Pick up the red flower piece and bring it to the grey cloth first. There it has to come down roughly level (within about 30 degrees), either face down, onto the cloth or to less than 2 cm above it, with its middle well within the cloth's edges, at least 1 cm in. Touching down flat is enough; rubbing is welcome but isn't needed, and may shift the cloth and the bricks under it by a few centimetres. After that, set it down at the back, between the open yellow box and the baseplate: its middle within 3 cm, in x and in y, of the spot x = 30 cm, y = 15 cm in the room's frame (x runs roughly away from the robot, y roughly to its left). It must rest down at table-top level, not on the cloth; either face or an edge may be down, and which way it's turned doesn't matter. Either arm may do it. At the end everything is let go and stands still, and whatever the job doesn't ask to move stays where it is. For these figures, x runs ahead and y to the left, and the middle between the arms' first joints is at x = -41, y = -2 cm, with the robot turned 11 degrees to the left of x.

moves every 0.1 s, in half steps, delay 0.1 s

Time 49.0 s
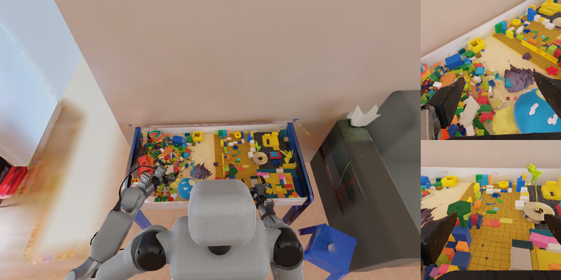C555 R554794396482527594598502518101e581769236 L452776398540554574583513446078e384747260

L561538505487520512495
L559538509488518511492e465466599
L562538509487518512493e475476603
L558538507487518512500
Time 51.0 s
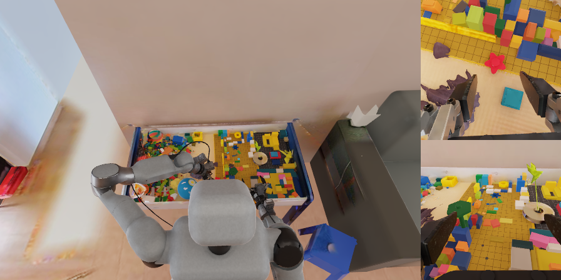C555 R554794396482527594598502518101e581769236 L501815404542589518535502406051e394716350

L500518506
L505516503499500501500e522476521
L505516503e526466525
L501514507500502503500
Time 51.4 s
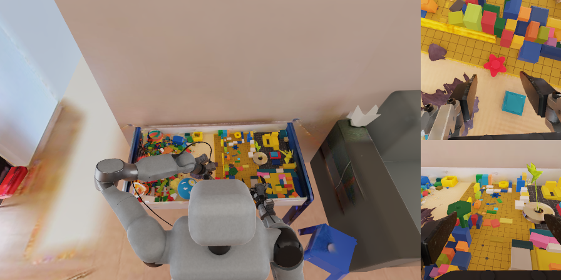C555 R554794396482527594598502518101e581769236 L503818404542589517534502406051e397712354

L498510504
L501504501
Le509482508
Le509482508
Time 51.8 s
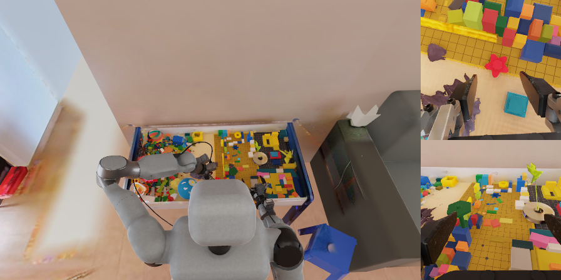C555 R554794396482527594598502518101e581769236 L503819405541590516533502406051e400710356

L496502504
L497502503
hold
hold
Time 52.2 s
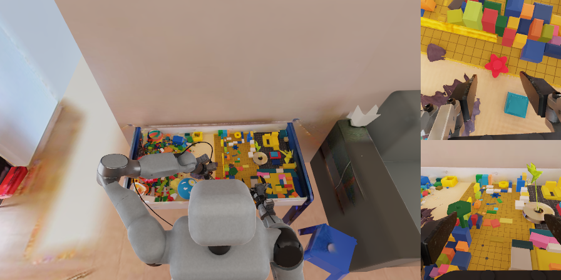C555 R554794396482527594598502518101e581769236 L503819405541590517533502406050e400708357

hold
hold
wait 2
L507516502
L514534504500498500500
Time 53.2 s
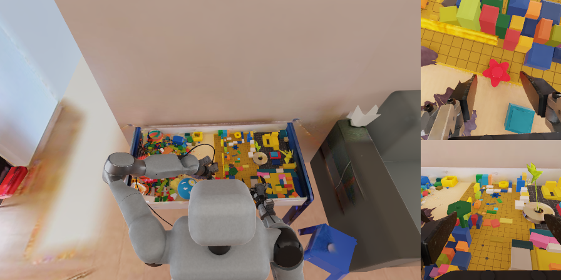C555 R554794396482527594598502518101e581769236 L506826406541590517534502406050e405710360

L503518503
L503512500
L503512500e518486511
L504512502e520484514
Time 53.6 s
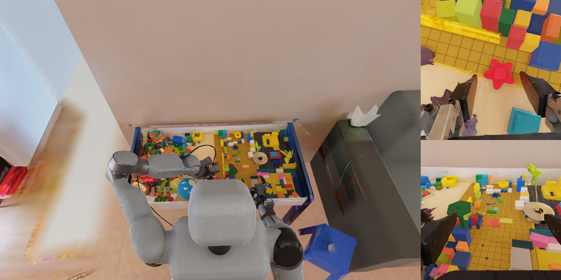C555 R554794396482527594598502518101e581769236 L507829407541590517535502406050e408710362

L501514501
L503514503
L503512500
L501506499500498500472
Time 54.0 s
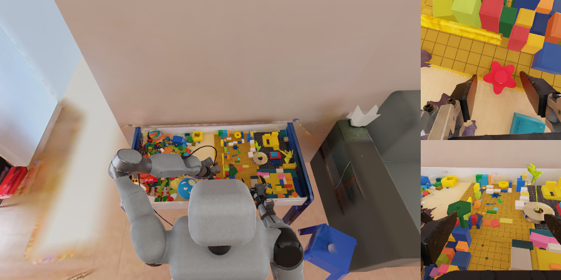C555 R554794396482527594598502518101e581769236 L508832407540590517535502406050e411708364

L500502500500498500472e507490505
L503500497500500500480e508488506
L499500499501502501485
L500500497500500500485
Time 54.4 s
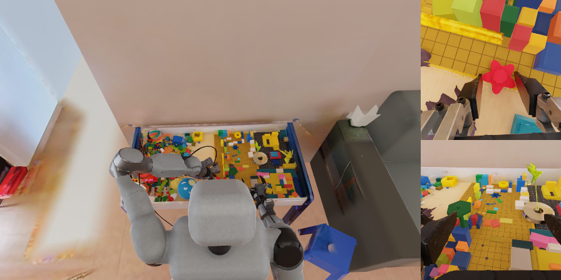C555 R554794396482527594598502518101e581769236 L508832407540590517536502407038e412708365

L500500497500500500485
hold
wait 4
L496476504500498500490
L490450507500496500490
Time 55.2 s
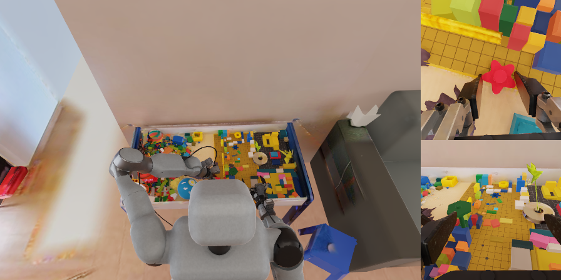C555 R554794396482527594598502518101e581769236 L508832407540590517536502407038e411707364

L463430528501484499490
L441426539501472499490
L431454543500472500490
L438480539501480499490e476476482
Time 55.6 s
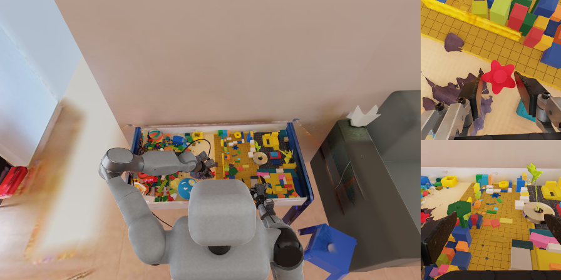C555 R554794396482527594598502518101e581769236 L499820412537590522548502412038e405701360

L438496539500482500490e484480485
L450500531501486501490
L462512523501490501490
L469524517500492500490
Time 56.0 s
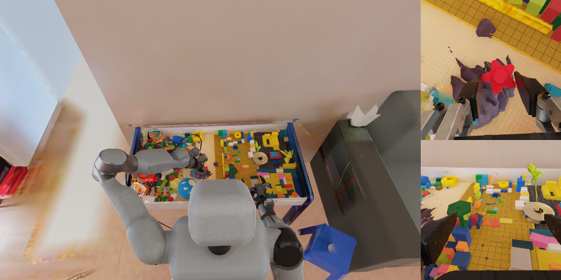C555 R554794396482527594598502518101e581769236 L489819418535590527557502418038e401698357

L468528515499494501490e505500503
L472524514500496500490e508496506
L479516513501496501490
L485512508
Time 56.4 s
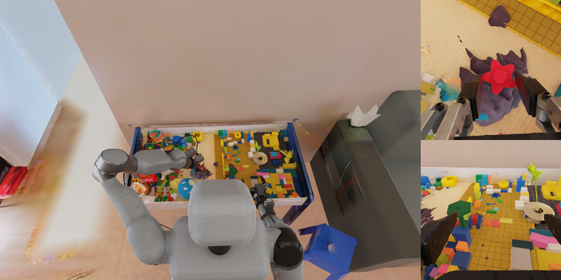C555 R554794396482527594598502518101e581769236 L484823421534590528560502420038e401699357

L496512504
L497516503
L497518500
L497516500
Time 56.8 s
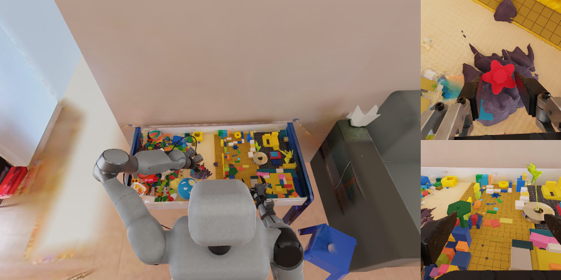C555 R554794396482527594598502518101e581769236 L483825422533590529561503421038e402699357

L499516501e511500509
L499512501e509498508
L497506500
hold
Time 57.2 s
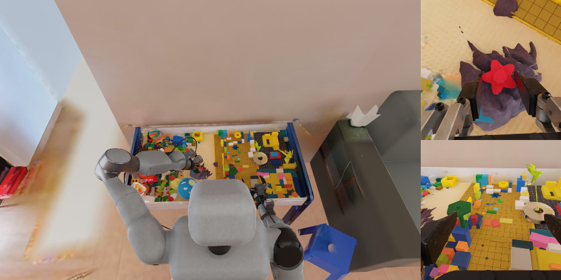C555 R554794396482527594598502518101e581769236 L483828422533590529561503421038e403700358

hold
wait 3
L502476511
L505454520
L511456549501492499490
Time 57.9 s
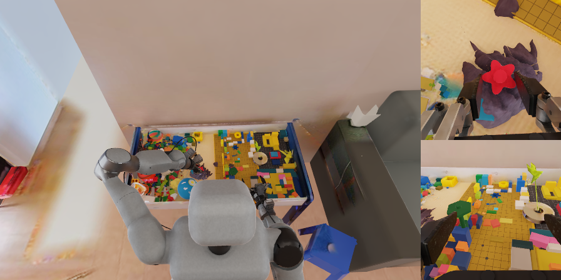C555 R554794396482527594598502518101e581769236 L483826423533590528561502421038e404699359

L516470566501484499490
L515482570500482500490
L515490570500478500490
L514496576500474500490
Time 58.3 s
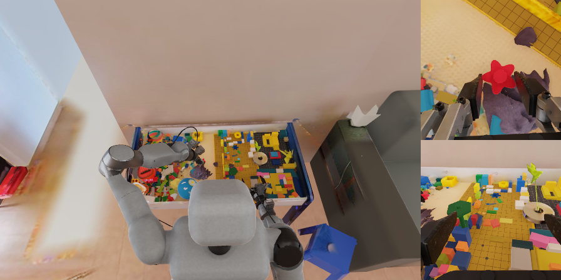C555 R554794396482527594598502518101e581769236 L485820433531590531568502426038e407698361

L516500575500474500490
L514500576503474500490
L514500576503474500490
L516500572500474500490e558514526
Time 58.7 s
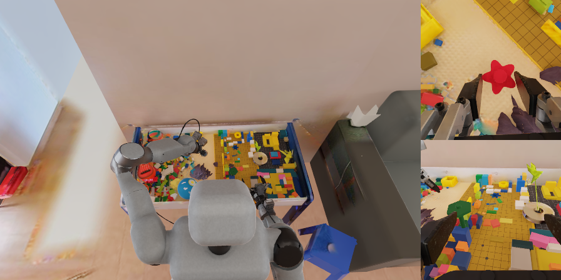C555 R554794396482527594598502518101e581769236 L488820449524590537582502442038e417702367

L514502573500474500490e564516526
L510506577501474501490
L506510570500474500490
L506506543500484500490
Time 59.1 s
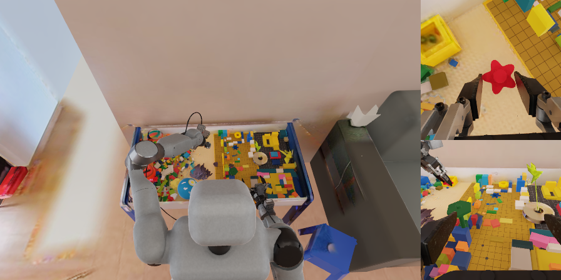C555 R554794396482527594598502518101e581769236 L492821463517590540591502458038e428707371

L503518527
L502532520
L503536516
L498530513
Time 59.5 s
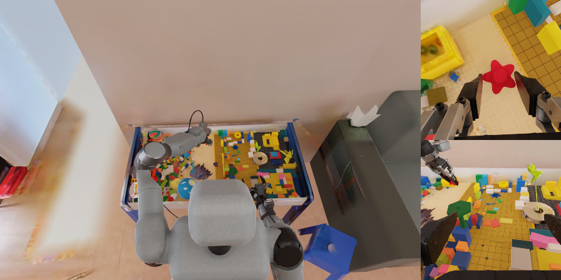C555 R554794396482527594598502518101e581769236 L493825469515590541593502462038e435712373

L497524511
L497518508
L497518503
L497516500
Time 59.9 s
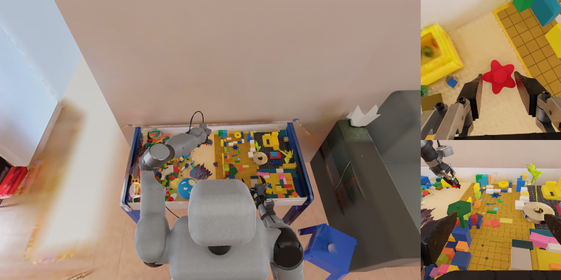C555 R554794396482527594598502518101e581769236 L493828472515590541593502462038e438715374

L499518499
L500518500
L499516499
L499508499
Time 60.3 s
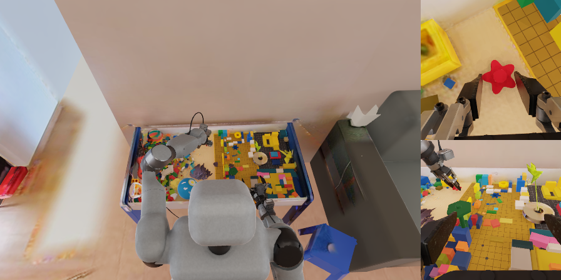C555 R554794396482527594598502518101e581769236 L493831472515590541593502462038e440717374

hold
hold
hold
L499502499500500500514
L499502499500500500513
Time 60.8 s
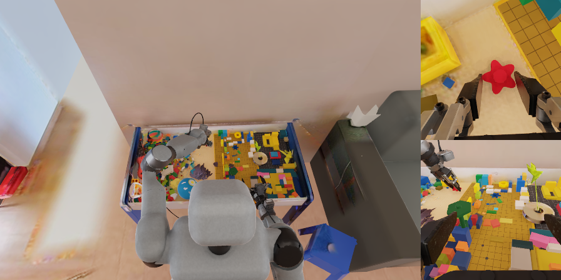C555 R554794396482527594598502518101e581769236 L493832472515590541593502462038e440718373

L500502500500500500511
hold
hold
hold
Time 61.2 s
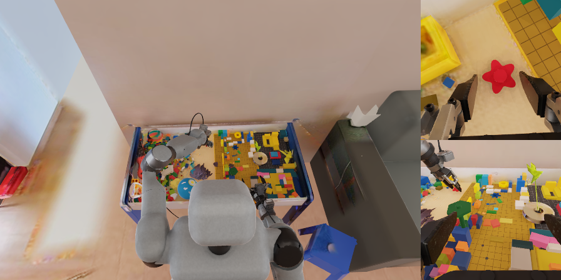C555 R554794396482527594598502518101e581769236 L493832472515590541593502462050e439717373

hold
L499484493
L496468487
L494442481
L491428475
L494422473
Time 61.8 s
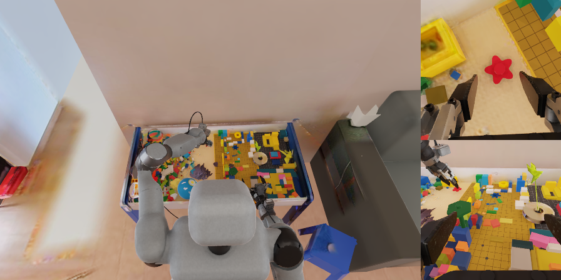C555 R554794396482527594598502518101e581769236 L491825469514590541593503463050e434712373

L496426471
L498442477
L498456483
L499478487
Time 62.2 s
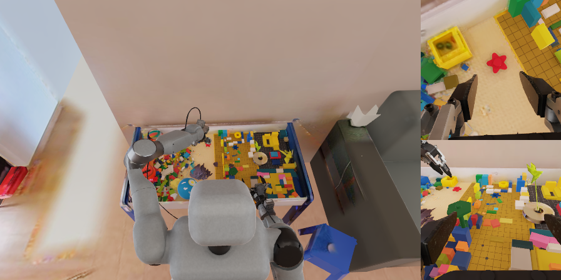C555 R554794396482527594598502518101e581769236 L490812464514590542593502462050e426703371

L500492494
hold
hold
hold
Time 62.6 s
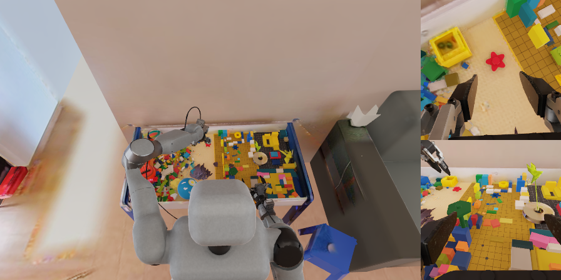C555 R554794396482527594598502518101e581769236 L490811463515590541593502462050e425701370

hold
hold
hold
hold
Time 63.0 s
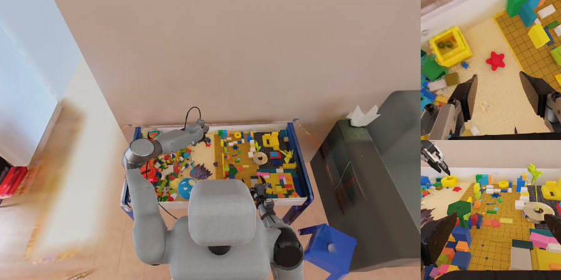C555 R554794396482527594598502518101e581769236 L490811463515590541593502462050e425701370

hold
hold
hold
hold
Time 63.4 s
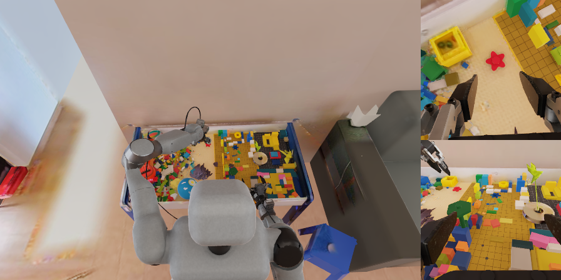C555 R554794396482527594598502518101e581769236 L490811463515590541593502462050e425701370

hold
hold
hold
hold
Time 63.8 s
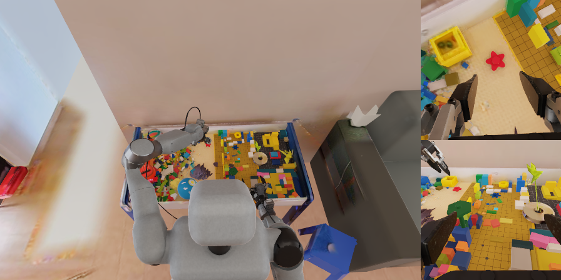C555 R554794396482527594598502518101e581769236 L490811463515590541593502462050e425701370

done
